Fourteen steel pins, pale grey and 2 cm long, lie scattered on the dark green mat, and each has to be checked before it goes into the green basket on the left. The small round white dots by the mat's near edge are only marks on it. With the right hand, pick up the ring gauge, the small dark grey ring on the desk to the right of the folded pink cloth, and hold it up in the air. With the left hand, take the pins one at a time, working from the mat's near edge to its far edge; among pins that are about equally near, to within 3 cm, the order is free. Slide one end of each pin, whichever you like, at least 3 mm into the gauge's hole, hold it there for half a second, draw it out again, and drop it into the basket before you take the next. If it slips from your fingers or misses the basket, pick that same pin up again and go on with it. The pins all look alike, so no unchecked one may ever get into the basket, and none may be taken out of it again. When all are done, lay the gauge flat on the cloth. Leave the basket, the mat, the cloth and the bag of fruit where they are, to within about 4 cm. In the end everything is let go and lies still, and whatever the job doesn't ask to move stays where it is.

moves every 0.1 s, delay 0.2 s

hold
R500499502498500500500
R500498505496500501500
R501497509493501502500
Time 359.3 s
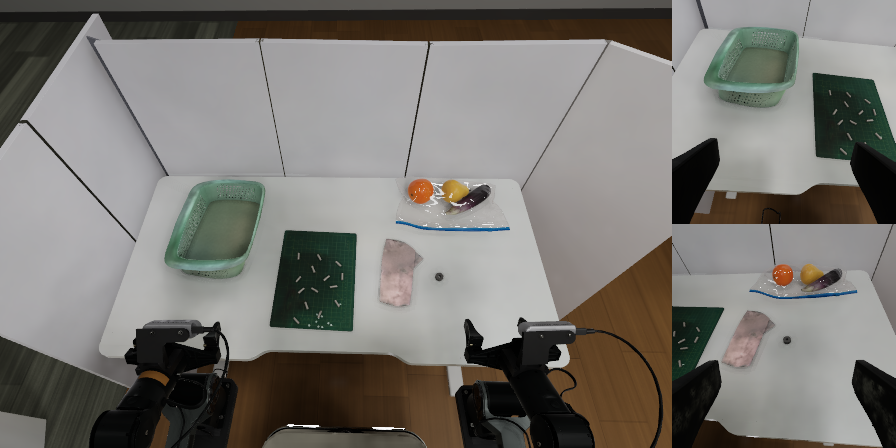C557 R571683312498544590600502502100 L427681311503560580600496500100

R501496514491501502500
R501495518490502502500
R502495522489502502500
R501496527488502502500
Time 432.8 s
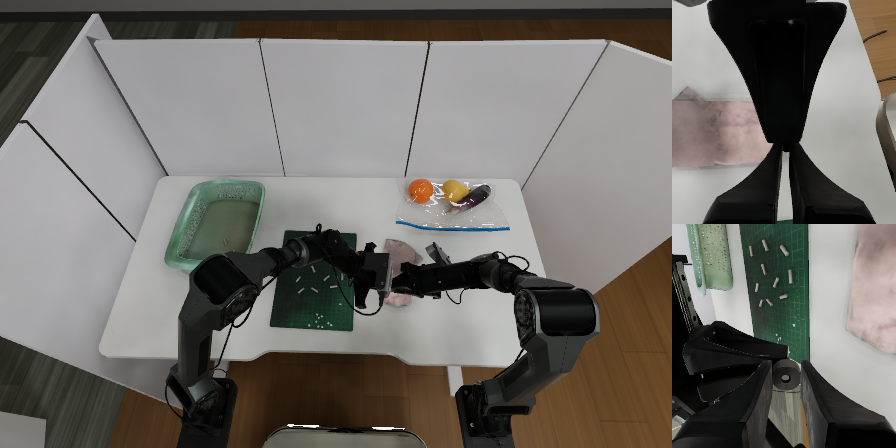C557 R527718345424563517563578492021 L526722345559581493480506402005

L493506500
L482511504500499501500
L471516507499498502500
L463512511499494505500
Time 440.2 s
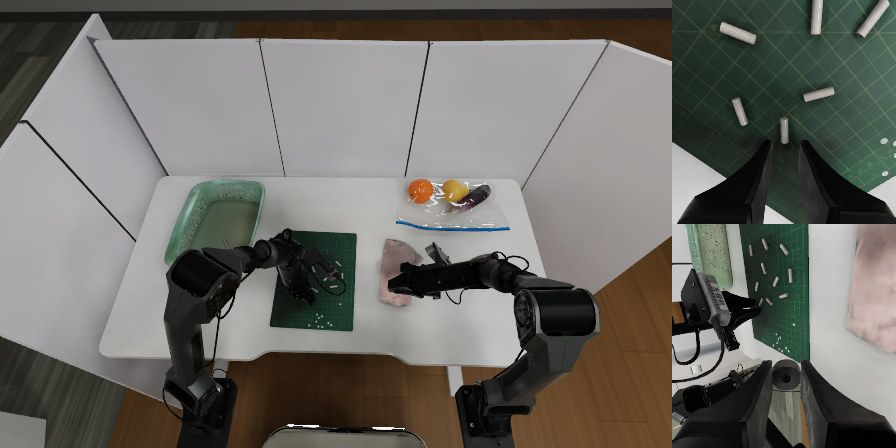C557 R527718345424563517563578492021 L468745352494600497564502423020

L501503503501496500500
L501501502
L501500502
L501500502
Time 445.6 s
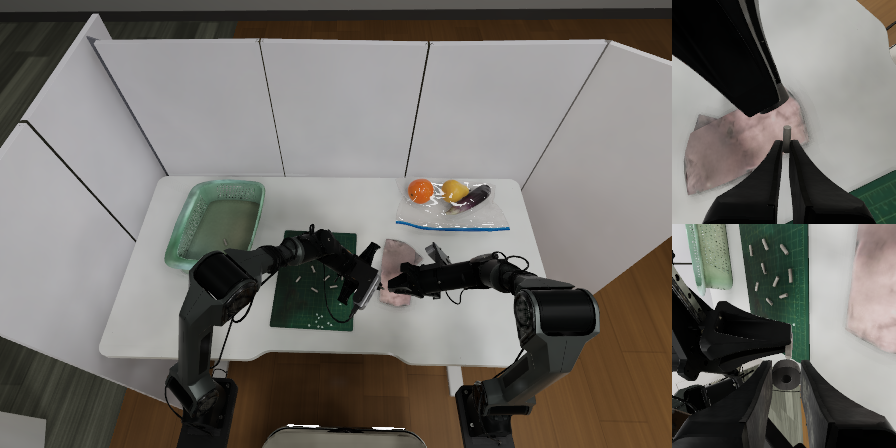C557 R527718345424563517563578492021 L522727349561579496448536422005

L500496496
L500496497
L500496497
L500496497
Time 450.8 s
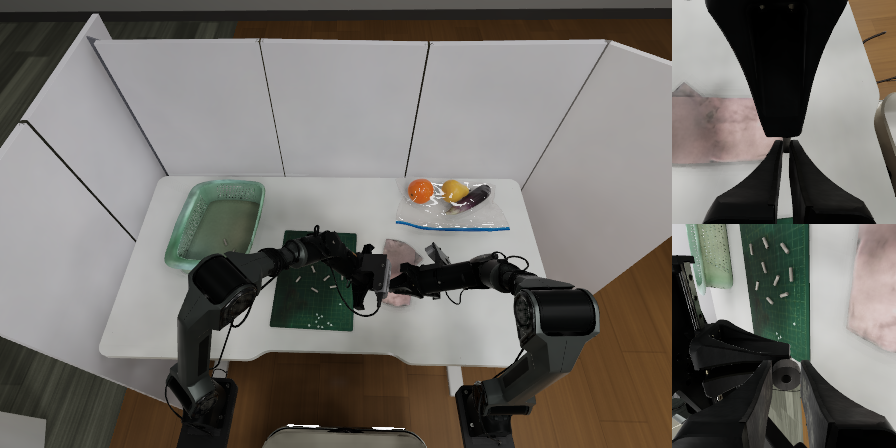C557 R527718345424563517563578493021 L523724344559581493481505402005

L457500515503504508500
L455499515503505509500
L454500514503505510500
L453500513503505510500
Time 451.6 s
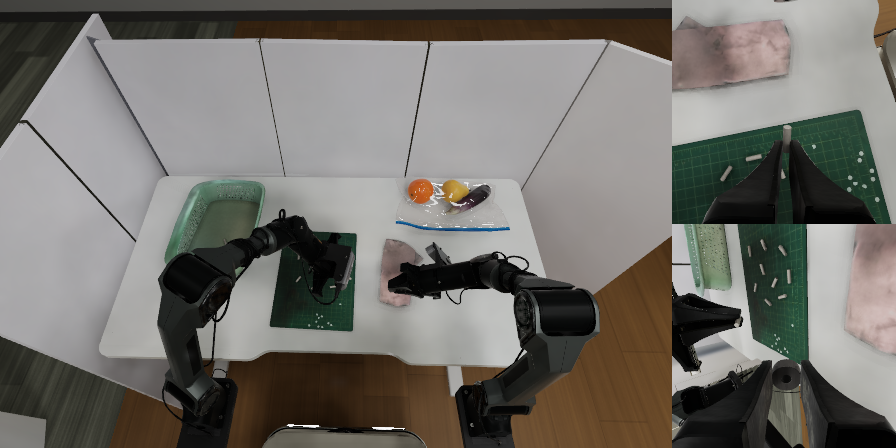C557 R527718345425563517563577492021 L498723353546589495472509405005

L453500513503505510500
L454499514503505510500
L454498515503506509500
L454497516504506509500
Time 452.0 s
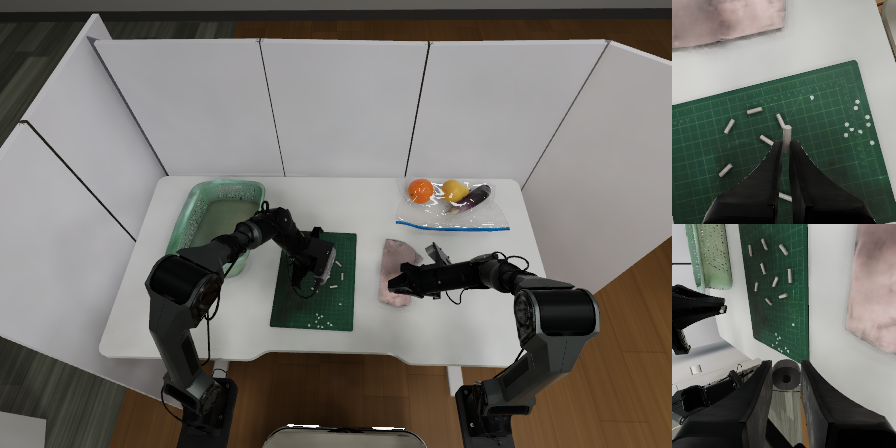C557 R527718345424563517563578492021 L483722357536593496466508406005

L454496516504506509500
L454496516504505510500
L453496516504505510500
L453496516504505510500
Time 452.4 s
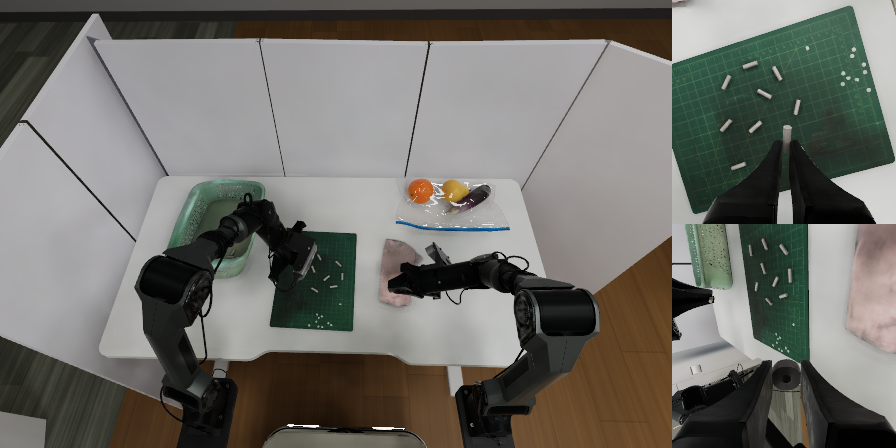C557 R527718345424563517563578492021 L471721361529596497462508408005

L453497516504506509500
L453497516504505509500
L453497516504505510500
L453497515503505510500
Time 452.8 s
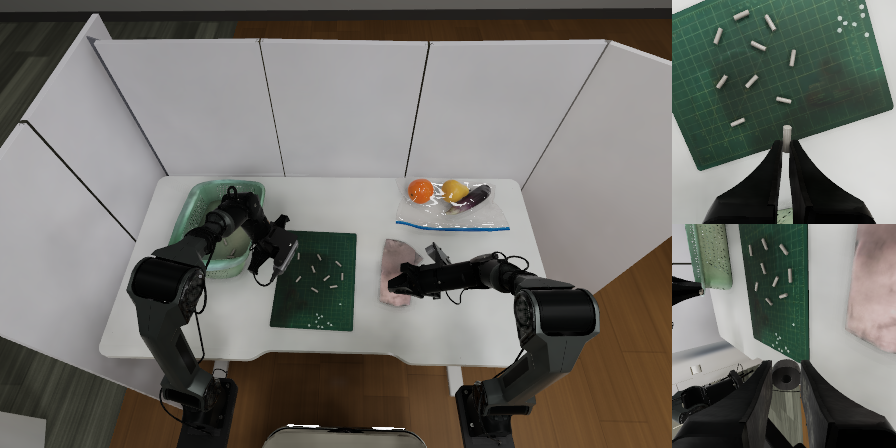C557 R527718345424563517563578492021 L457720365520598499457508410005

L452498515503506510500
L452499515503506510500
L451501515503505510500
L451502514503505510500
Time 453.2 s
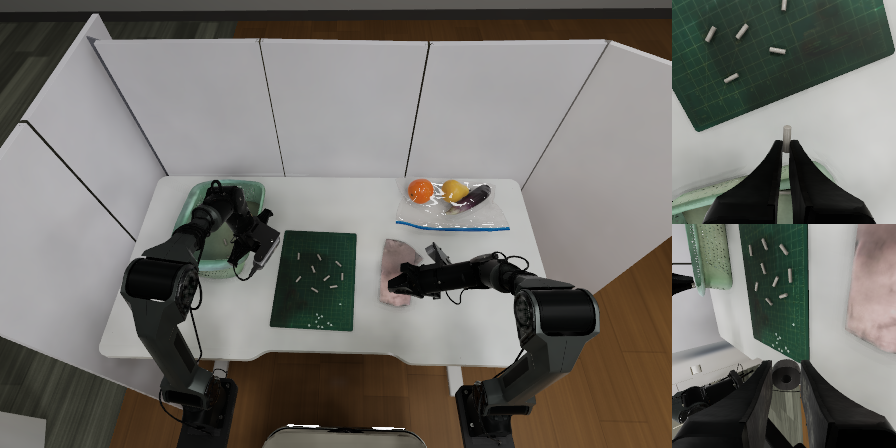C557 R527718345424563517563578492021 L444719370511599503452508413005

L451503514502505510500
L451504514502505510500
L452504514501504508500
L452505514500503505500
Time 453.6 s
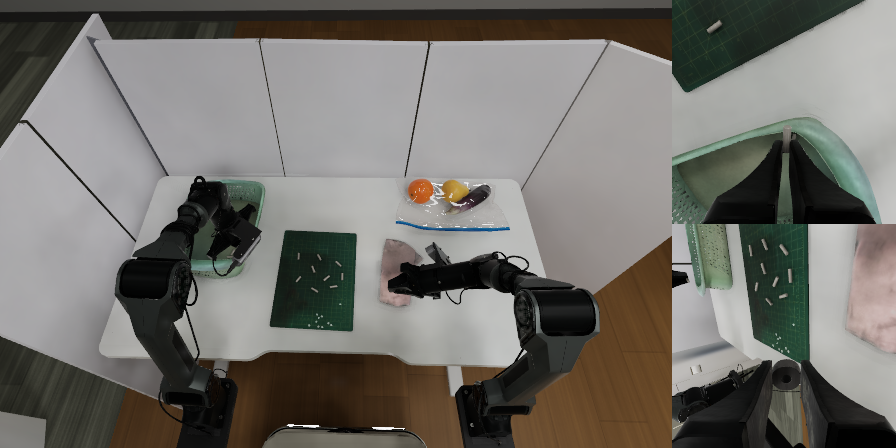C557 R527718345424563517563578492021 L430718374503600507447507415005

L457504513500502503500
L463504510499502502500
L475505505498501502500
L485505502498501502500
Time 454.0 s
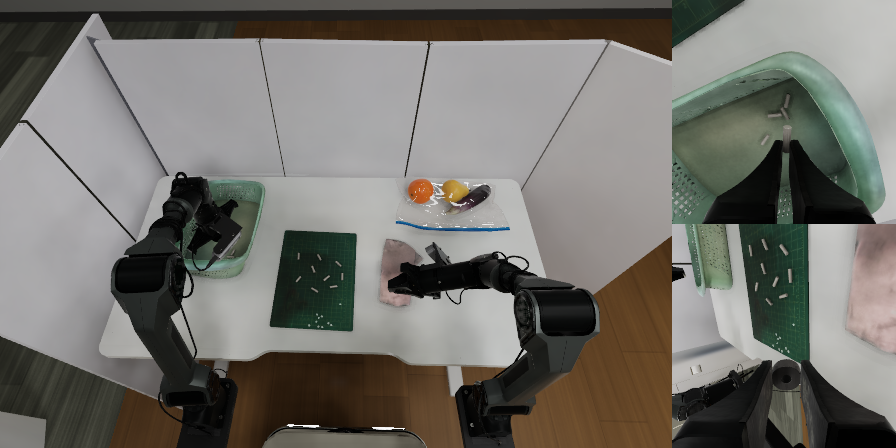C557 R527718345424563517563578492021 L417718379499600509445507416005

L500499498499501502516
L510492495500501502516
L524483490501501502510
L533477486502500502500
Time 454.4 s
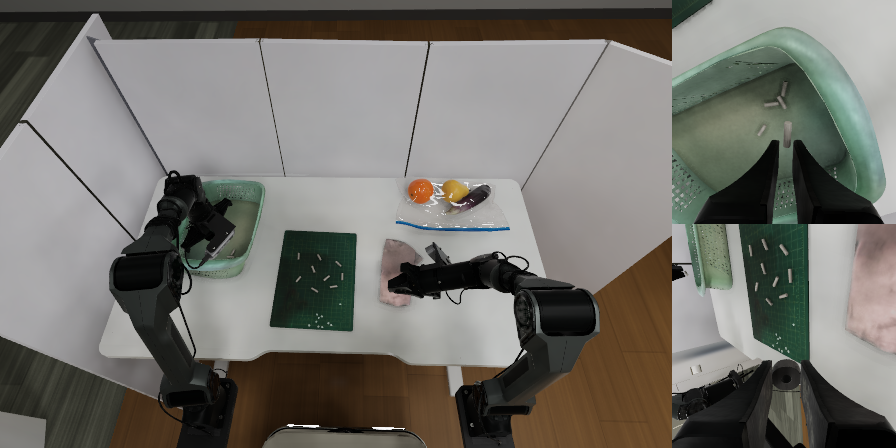C557 R527718345424563517563578492021 L415717380499600509445507417015

L522484488
L508493493
L497501497
L494503498
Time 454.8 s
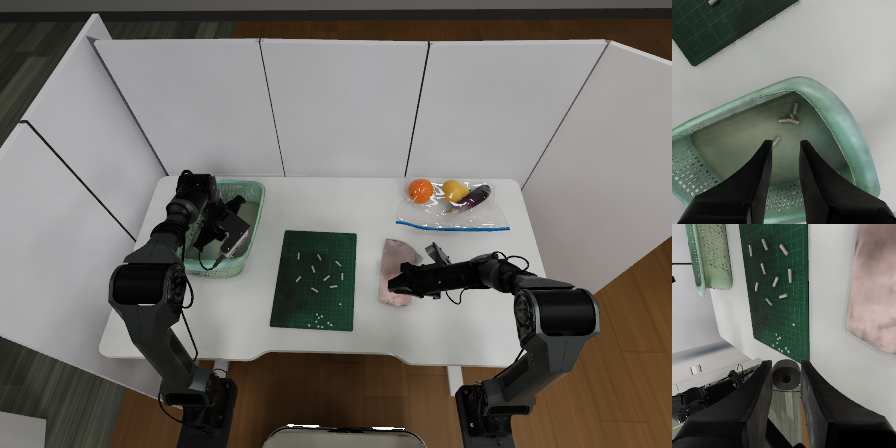C557 R527718345424563517563578492021 L425710377499599513444510418020

L494503498
L494503498
L495503498
L497503499
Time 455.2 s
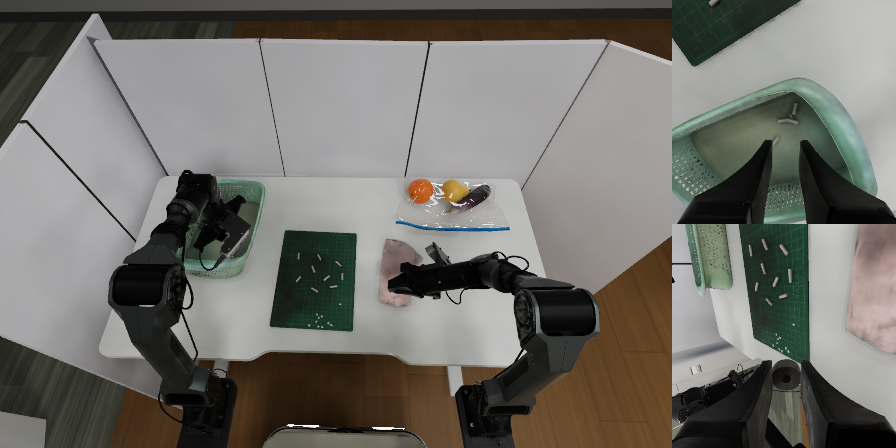C557 R527718345424563517563578492021 L425710376498599513444510417020

L498503499
L498502500
L499502500
hold
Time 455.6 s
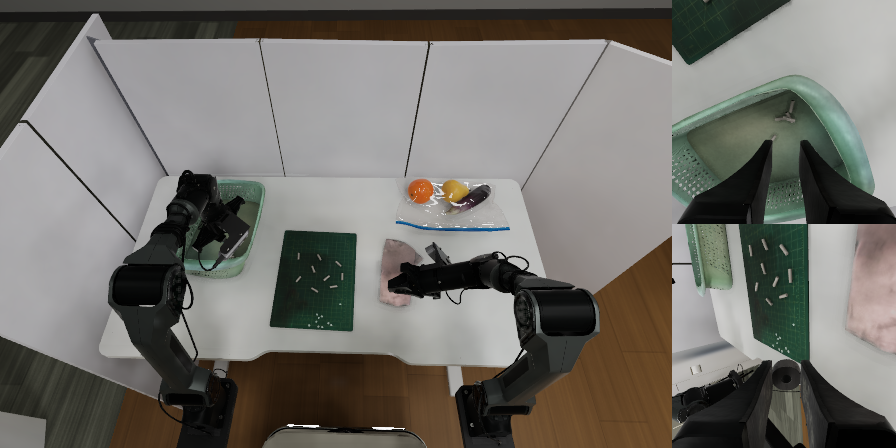C557 R527718345424563517563578492021 L424711376497599512444508418020

hold
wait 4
L506503501499500499500
L523514502
L547528501498500499500
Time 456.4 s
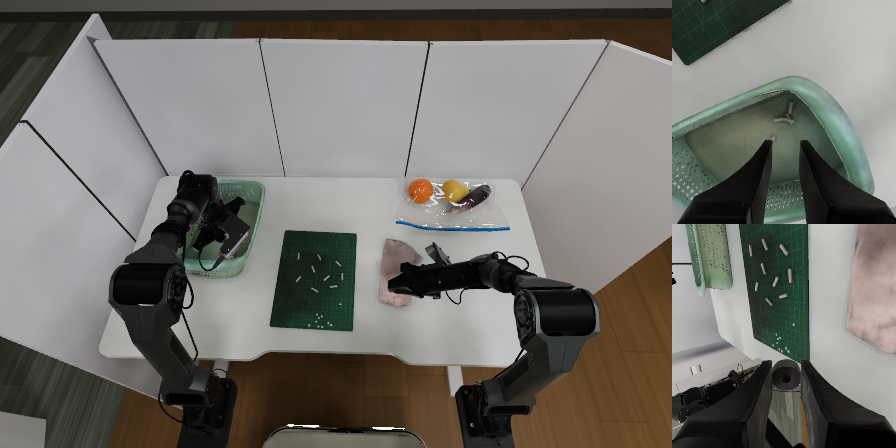C557 R527718345424563517563578492021 L424711376497599511444508417020

L573542497498501498500
L589552489498500498500
L594557478498500499500
L591556468498499499500
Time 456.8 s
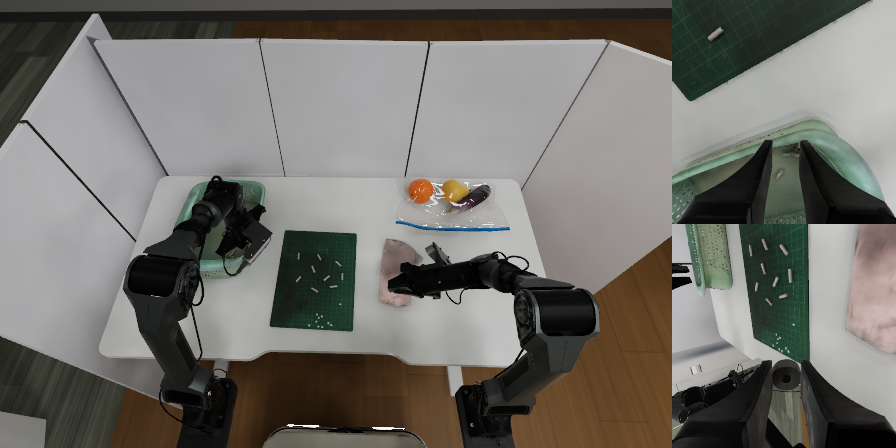C557 R527718345424563517563578492021 L440721374497600507444504417020

L580551462498499500500
L563541464
L542527474
L522513487
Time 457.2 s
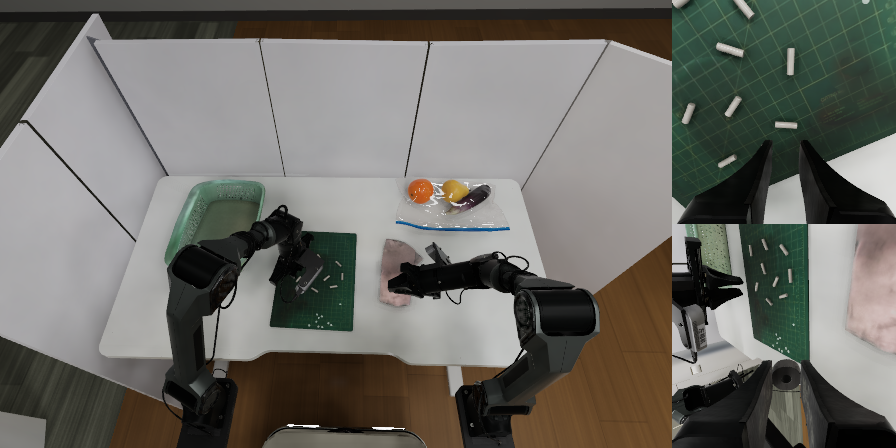C557 R527718345424563517563578492021 L468739363497600503444500417020

L510504497
L505500500
L504500500
L504500500
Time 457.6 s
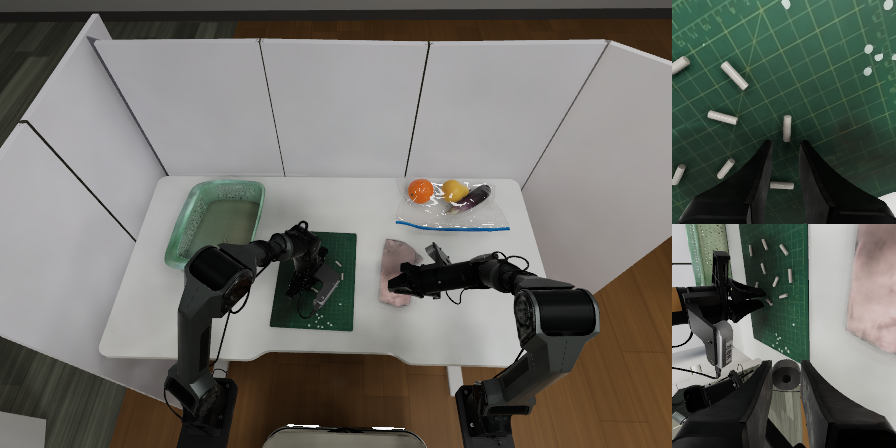C557 R527718345424563517563578492021 L475744357496600503445500416020

L504500500
L503500500
L502500500
hold
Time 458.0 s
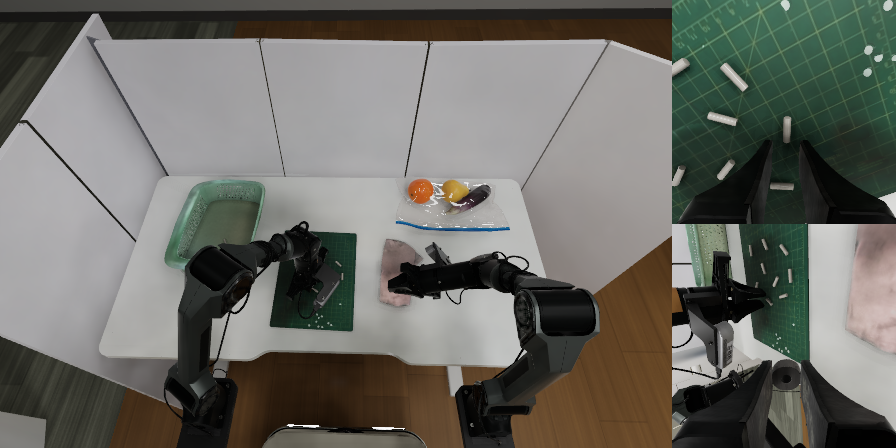C557 R527718345424563517563578492021 L475744357496600503445500417020

hold
hold
hold
L500502499
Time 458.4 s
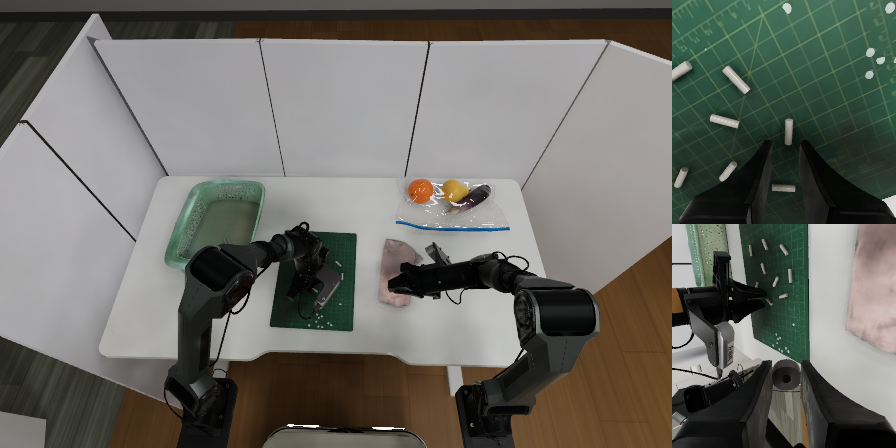C557 R527718345424563517563578492021 L475745357497600503444501417020

L500505499499499500500
L500508498
L500507499
L500505499
L500503499
hold
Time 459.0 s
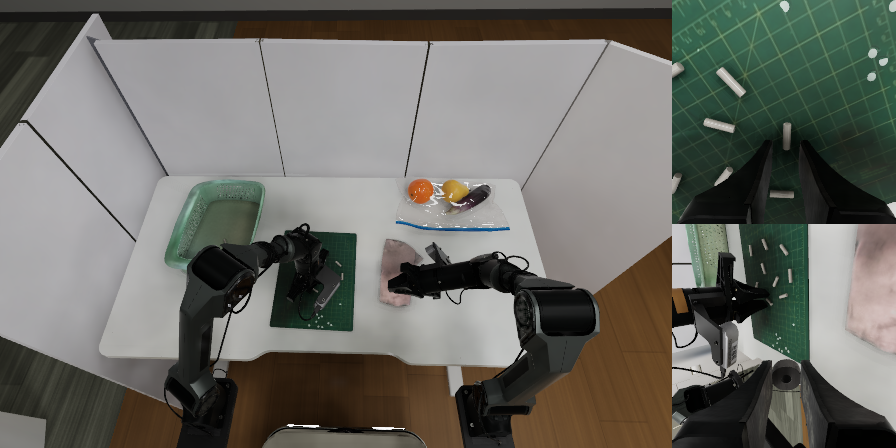C557 R527718345424563517563578492021 L475746357497600503444501417020

hold
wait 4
L500500500500499500494
L500500500500499500494
L500500499500499500490
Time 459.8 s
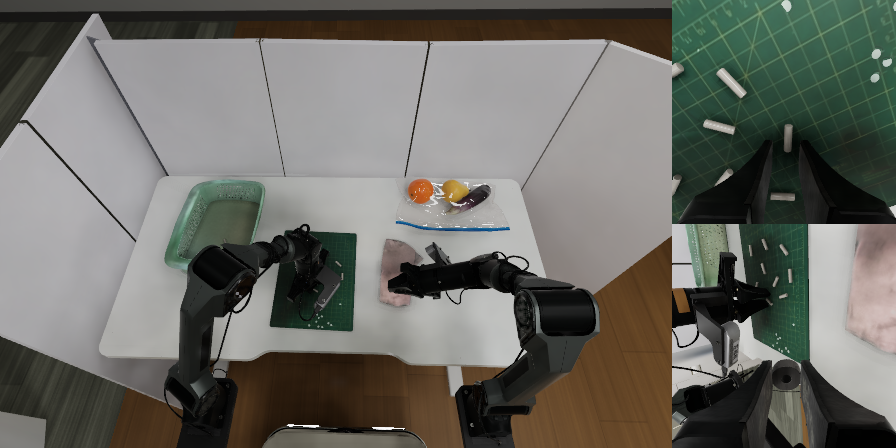C557 R527718345424563517563578492021 L475747357497600503445501417019

L500500499500500500491
L499500499500500500494
L499500499500500500495
hold
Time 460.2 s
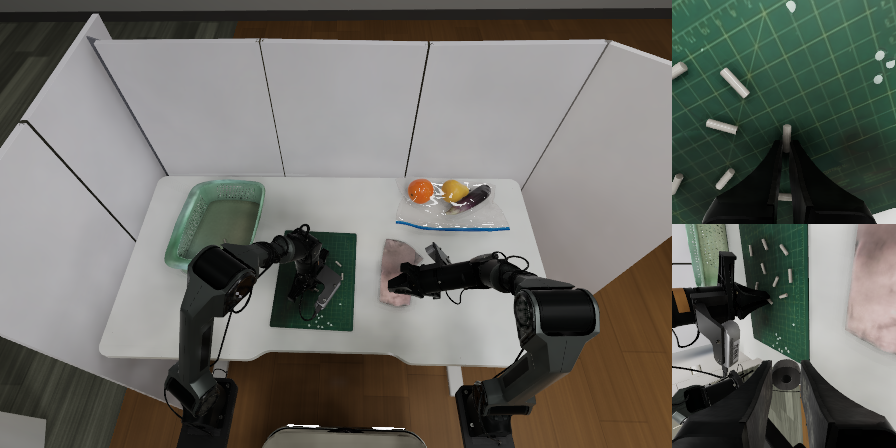C557 R527718345424563517563578492021 L476747357497600504446502416005

hold
L502487498499501497504
L506473497499502494500
L518469497499503488500
L529470498500503484500
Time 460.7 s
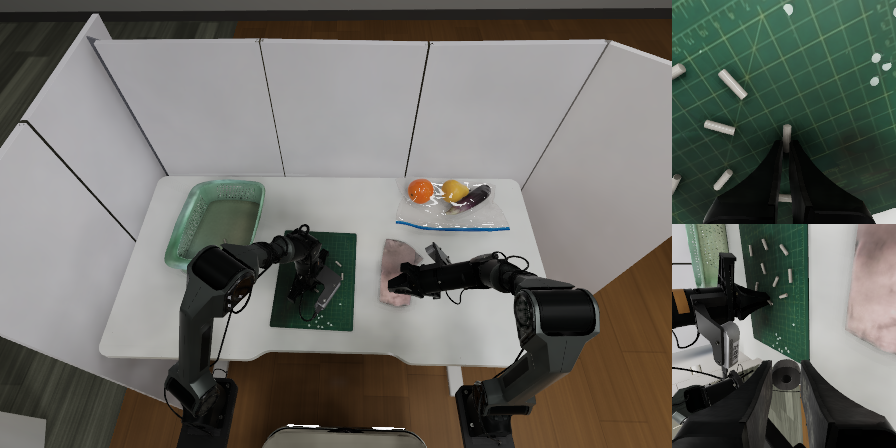C557 R527718345424563517563578492021 L476746356498600503446501416005

L538477497500504481500
L543481497501504480500
L546482498502505479500
L548482498502505479500
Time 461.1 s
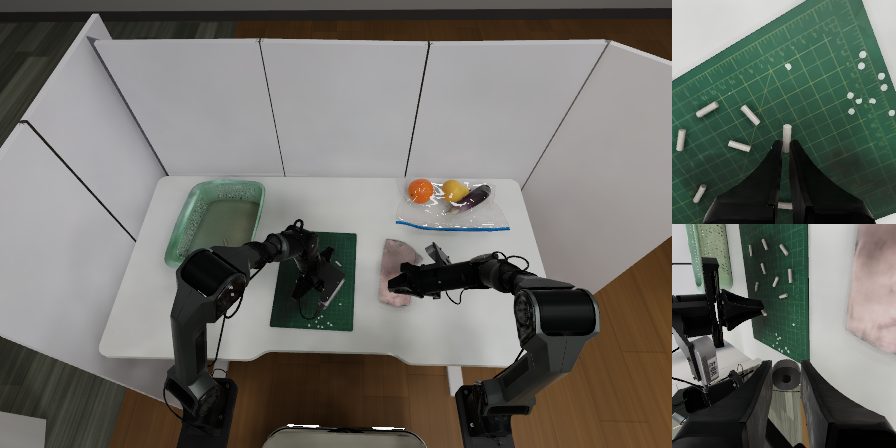C557 R527718345424563517563578492021 L484739353514599498444506417005

L548482497502504479500
L548483497502504479500
L548482497502504479500
L544484497502504481500
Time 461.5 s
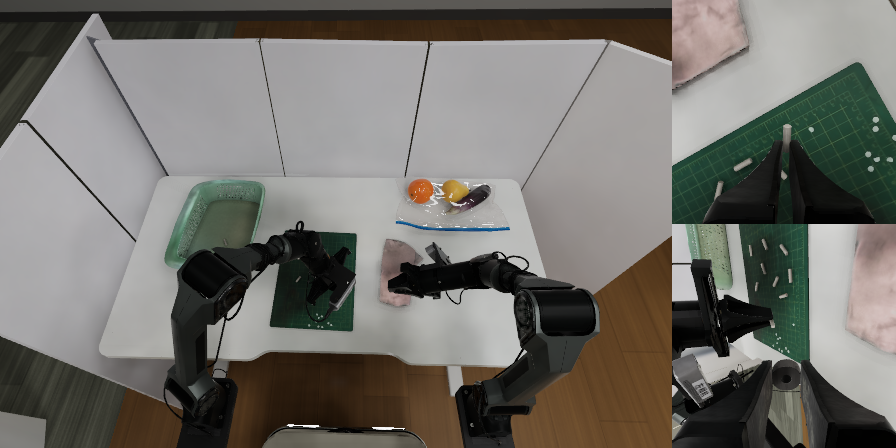C557 R527718345424563517563578492021 L499736350535594496444518419005

L532487500502503486500
L527486501501503488500
L524485503502502489500
L523485503502502489500
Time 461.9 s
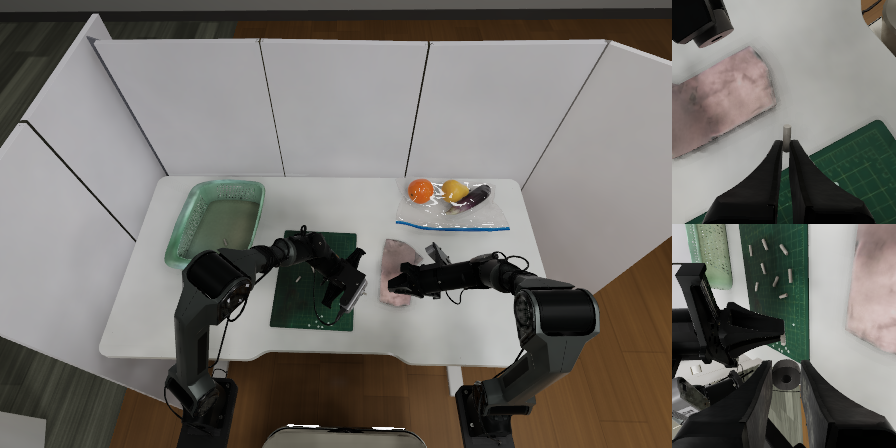C557 R527718345424563517563578492021 L511733348551586494445528421005

L519487502502502491500
L518486503502502494500
L519484503502502497500
L518484502
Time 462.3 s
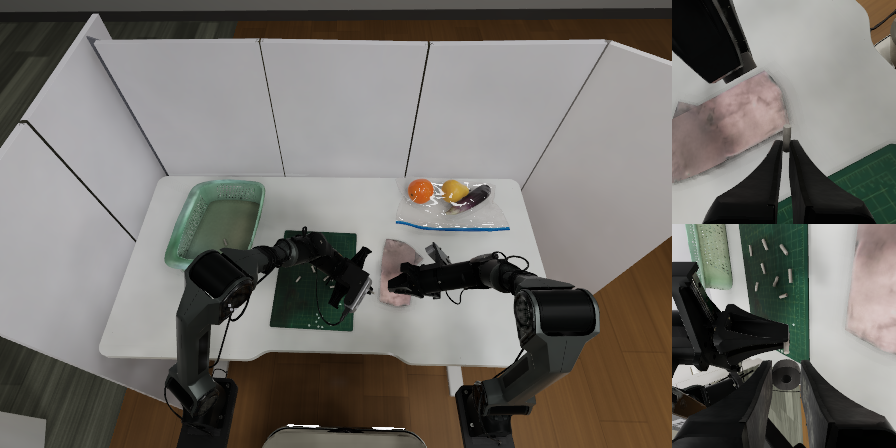C557 R527718345424563517563578492021 L516730347559581494447532421005

L515486501
L510491501
L506493502
L504495502
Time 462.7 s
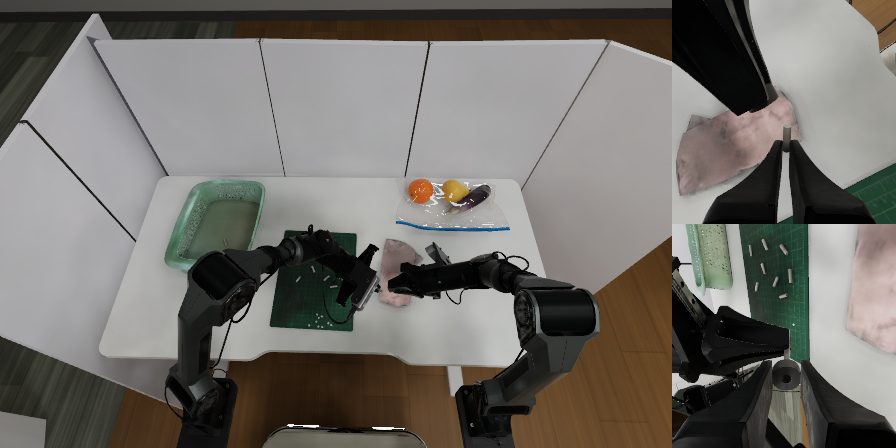C557 R527718345424563517563578492021 L521727347560580494448534422005

L504495502
L504495502
L504495502
L503496502
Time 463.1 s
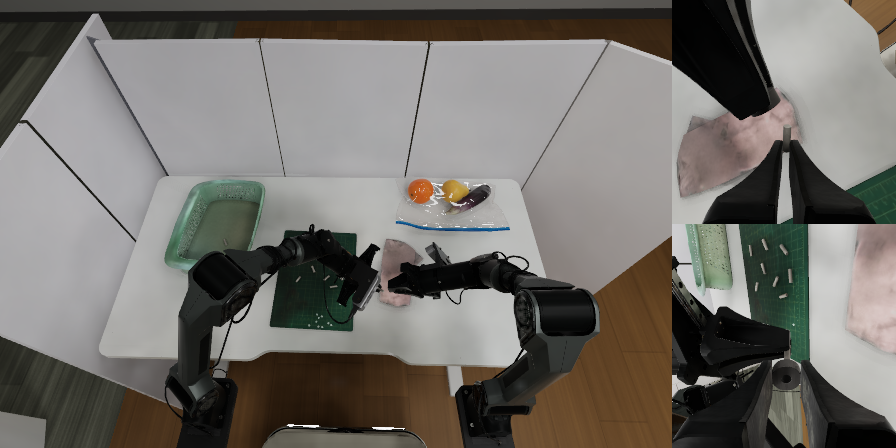C557 R527718345424563517563578492021 L521727347560580494447534422005

L502497501
hold
hold
hold
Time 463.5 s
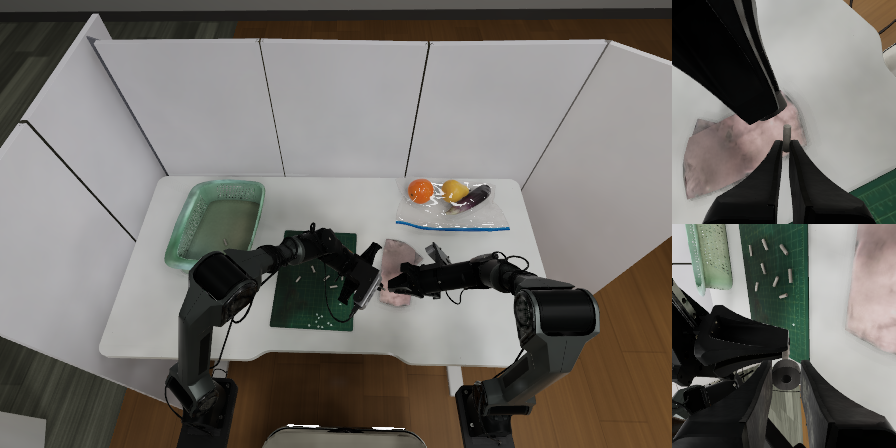C557 R527718345424563517563578492021 L522726348560579494447535423005

L503497500
L507495499
L508494498
L507495498
L505496499
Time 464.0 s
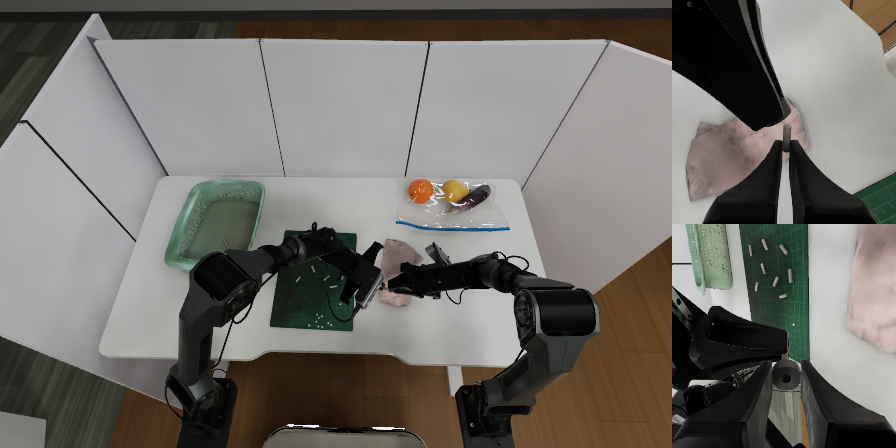C557 R527718345424563517563578492021 L523724348561579494447535423005

L505496500
L505496500
L504496499
L504496499
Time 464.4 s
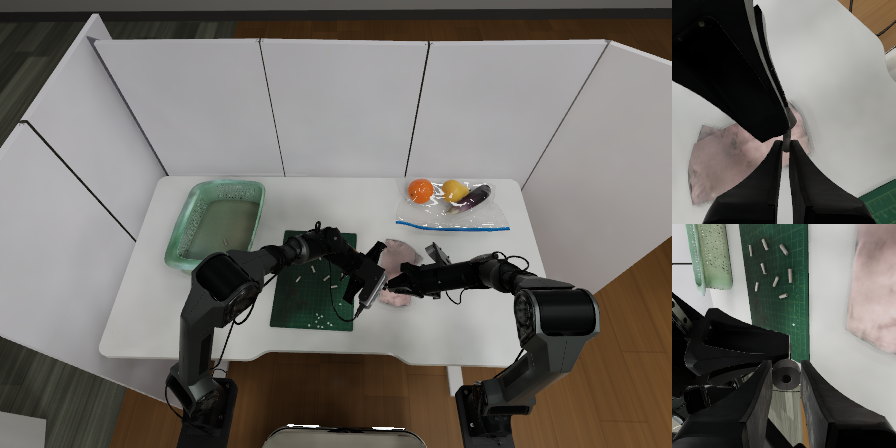C557 R527718345424563517563578492021 L525724347560580494447534423005

L504496500
L504496501
L504496501
L503497502
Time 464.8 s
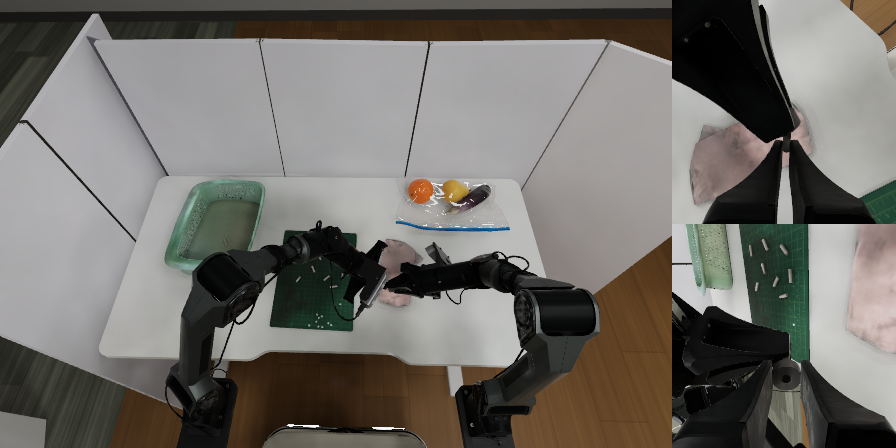C557 R527718345424563517563578492021 L525723348560580494447534423005

L503497503
L503497503498496499500
L502498503496494499500
L501498501491488500500
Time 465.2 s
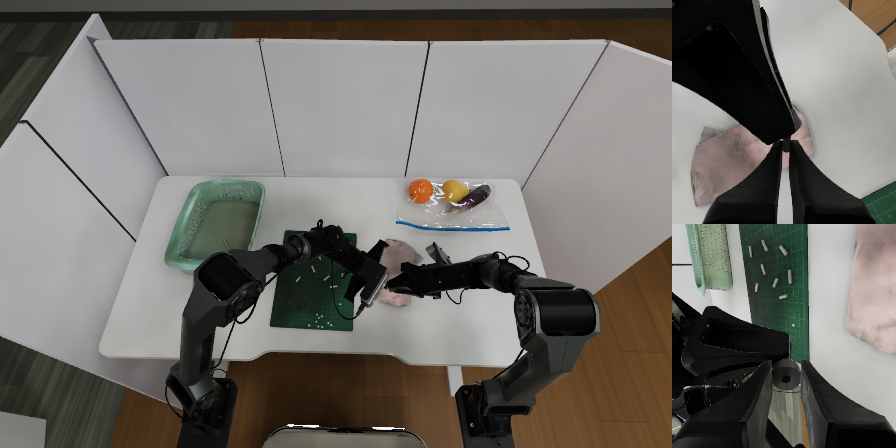C557 R527718345424563517563578492021 L526723348559580494446534423005

L500498500488484500500
L500498498485480501500
L500498496484478501500
L500498494484478501500
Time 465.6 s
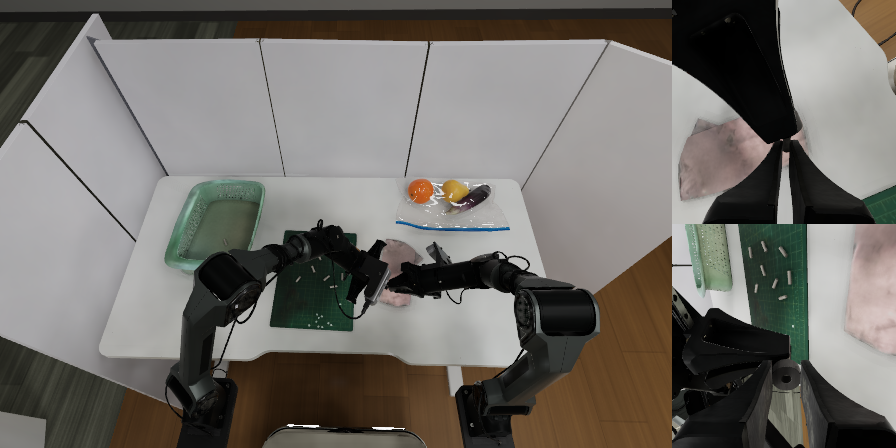C557 R527718346424563518563577492021 L526724347559580493454526415005

L500497493484478501500
L500497495489485501500
L500497496494491500500
L500497497498496499500
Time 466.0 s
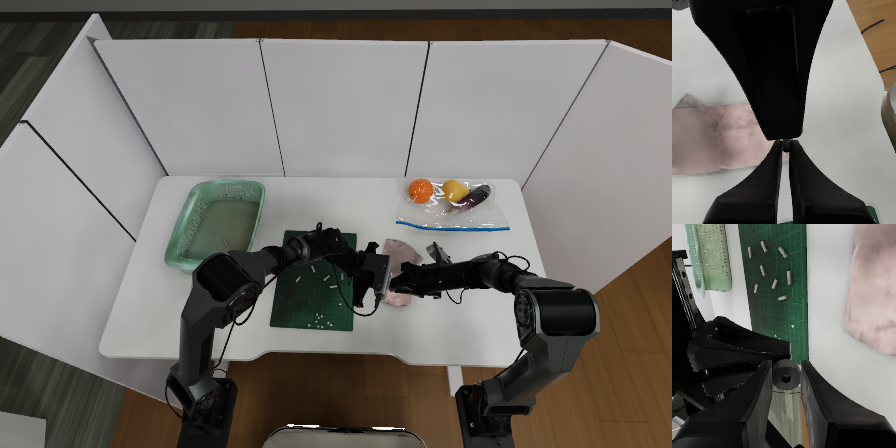C557 R527718346424563518563577492021 L526724346558581492475509404005

L500497498
L500497498
L500498499
L500498499
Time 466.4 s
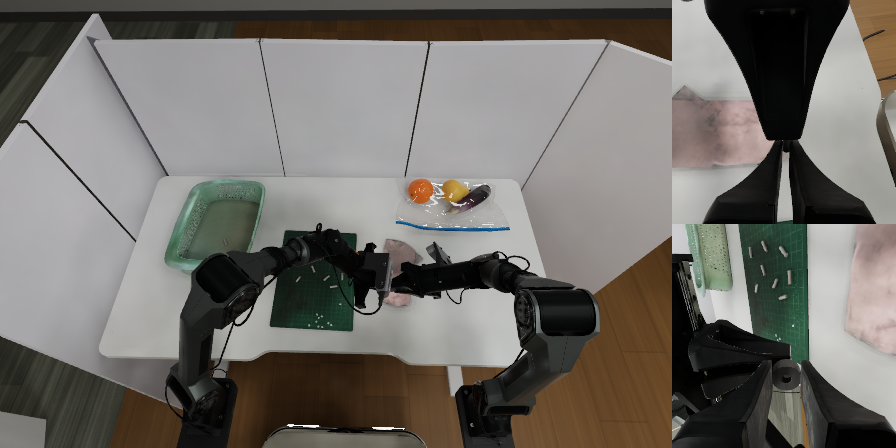C557 R527718345424563517563578492021 L526723345558581492480505402005

hold
hold
hold
hold
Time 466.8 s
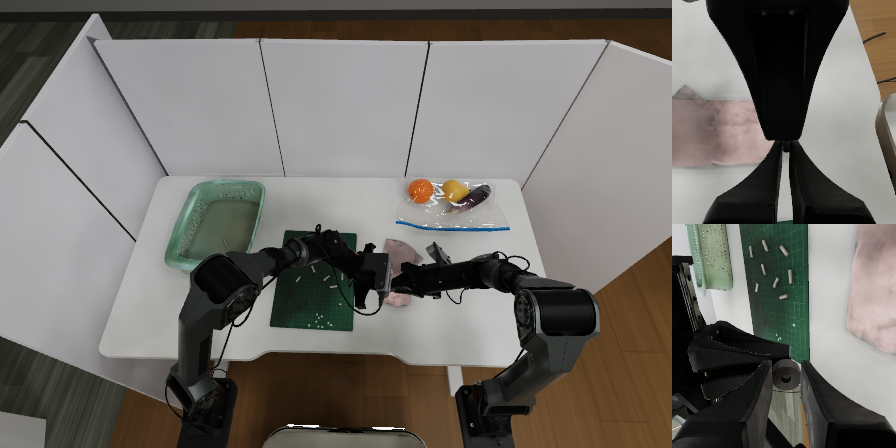C557 R527718345424563517562578492021 L526723345559580493481505402005

hold
L497502500
L493505501
L482510504500500502500
L471516508500499504500
L461512513500497506500
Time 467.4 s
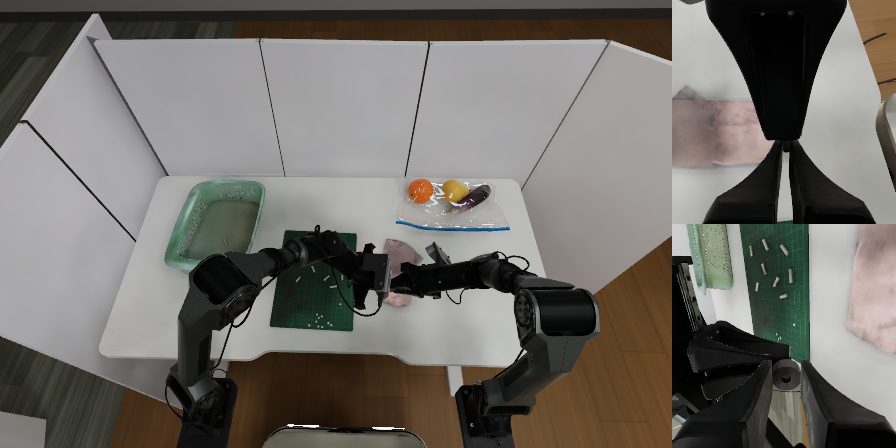C557 R527718345424563517562578492021 L525723345559580493481506402005

L457505518501496507500
L455498522502495508500
L455497521501494510500
L454498520500494510500
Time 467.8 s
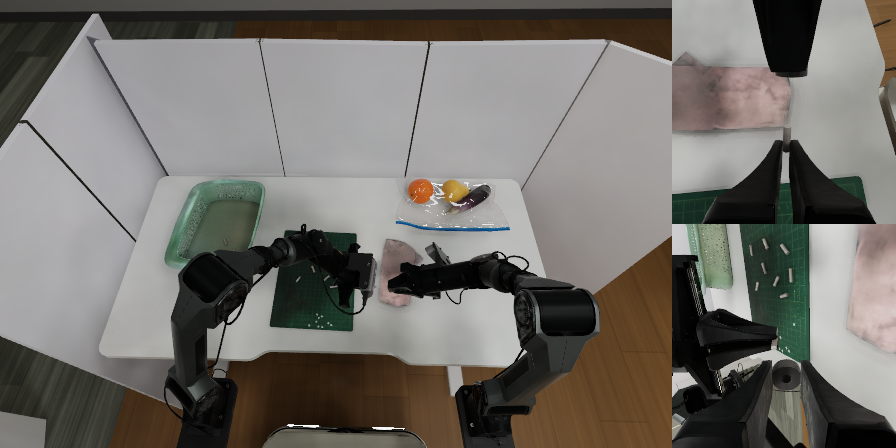C557 R527718345424563517563578493021 L514726348555583495483506402005

L453499519499494510500
L453499519499494510500
L453499519500494510500
L453498519500494511500
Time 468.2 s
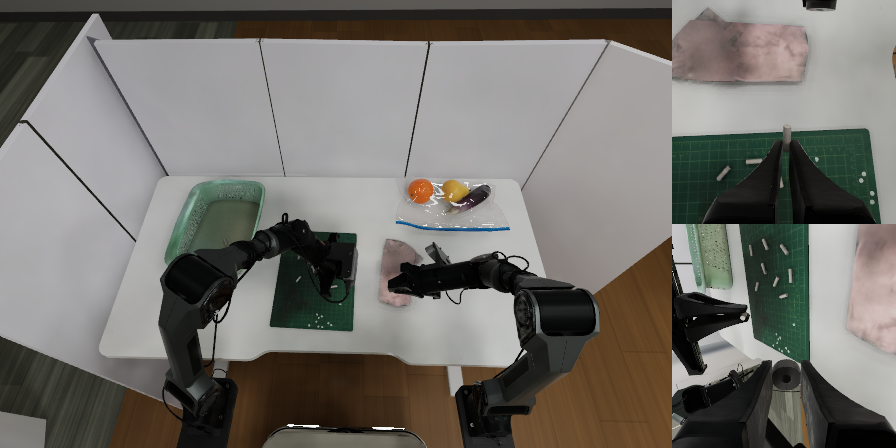C557 R527718345424563517563578493021 L501724354547588499487506401005

L453498520500494510500
L453497520500494510500
L454495522501494510500
L454494523501493510500
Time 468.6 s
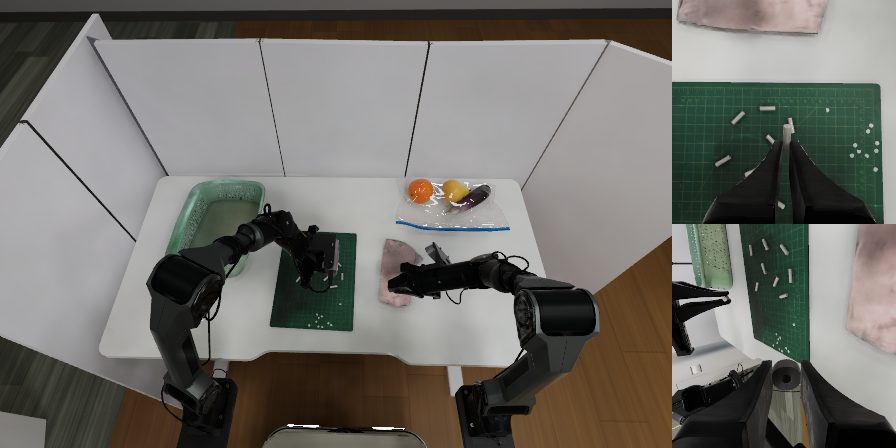C557 R527718345424563517563578493021 L487724360538593501492505400005

L453494523501493510500
L453494522501494510500
L453494522502494510500
L453495522502494510500
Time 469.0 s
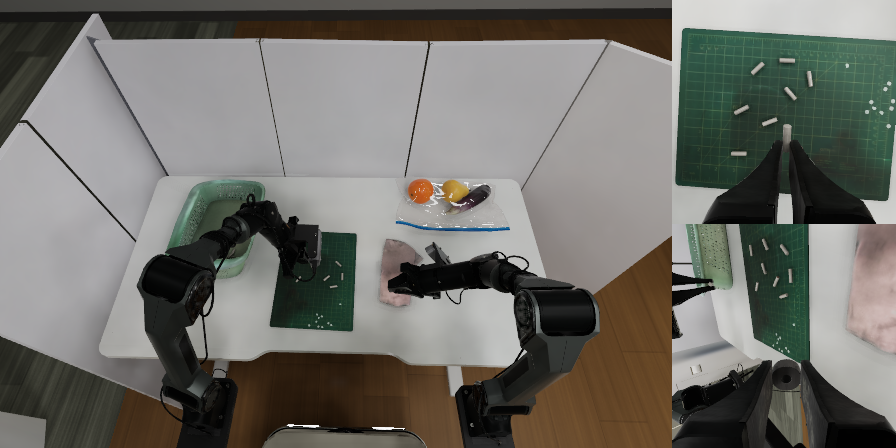C557 R527718345424563517563578493021 L473722366529596504497505400005

L453495522502493510500
L452495522501493510500
L451496522501493510500
L451499521500493510500
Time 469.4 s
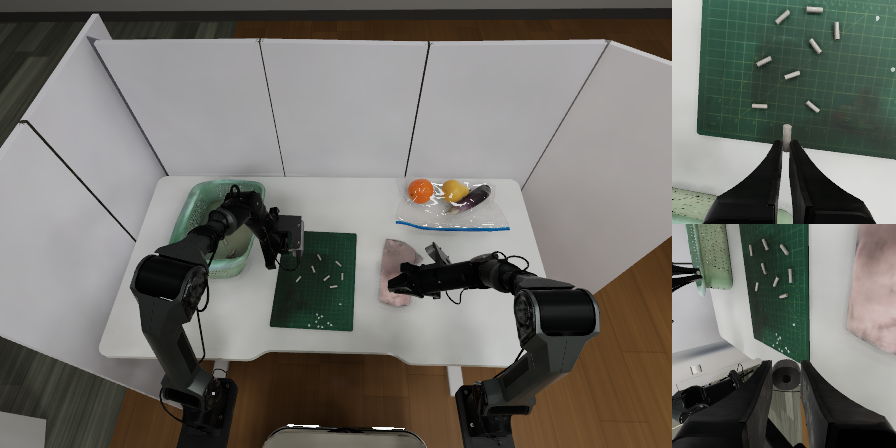C557 R527718345424563517563578493021 L458720373518598508503507400005

L451502520500493510500
L451503519500493510500
L450503519500493511500
L450503519500493511500
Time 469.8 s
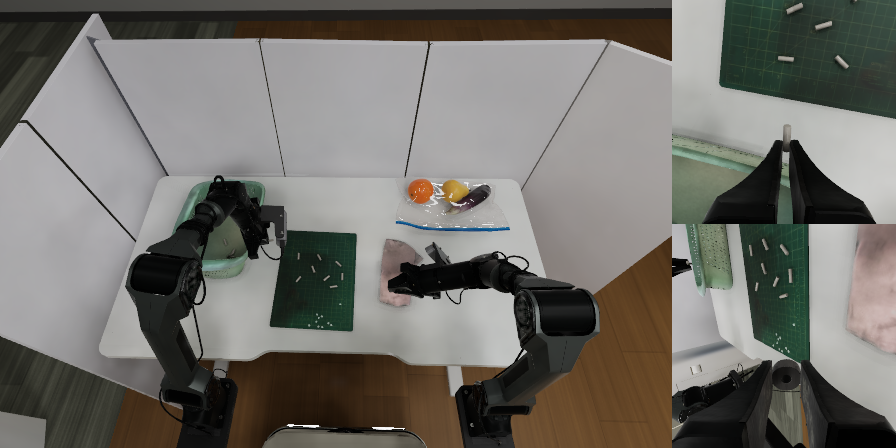C557 R527718345424563517563578493021 L446718378509599510507510401005

L450504519499493511500
L450504519499495508500
L450504519499496505500
L464503513499498503500
